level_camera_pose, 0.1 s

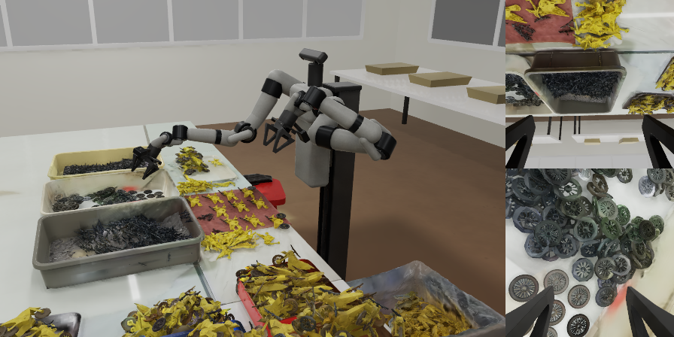R -482 702 1868, -54 80 -26, -80 -39 46, 61. L 63 488 1567, -52 83 -20, 33 -2 -94, 89. Camera 825, 0 34 94, 100 0 0
R380675717446580474420461546061 L516622642448583480533498406089

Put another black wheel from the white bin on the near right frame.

R380684717446580473420462546089
